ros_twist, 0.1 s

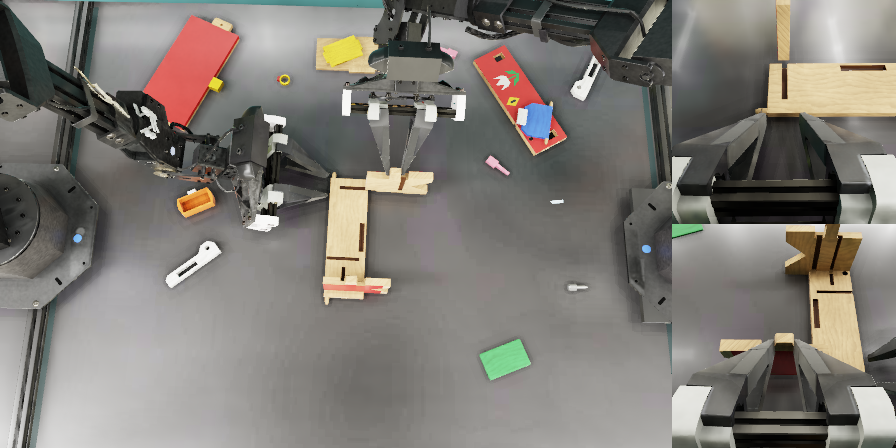R 94 -46 87, -87 2 -50, 2 100 1, 13. L 87 59 20, -1 -91 -42, -100 1 0, 25. Camera -173 14 812, 25 2 -97, 3 -100 -1

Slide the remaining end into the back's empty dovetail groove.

right_twist: {linear: {x: -0.001, y: 0.004, z: -0.006}, angular: {x: 0.00, y: 0.00, z: 0.00}}
right_gripper: {position: 0.000}
left_twist: {linear: {x: -0.002, y: -0.018, z: -0.017}, angular: {x: 0.00, y: 0.00, z: 0.00}}
left_gripper: {position: 0.024}
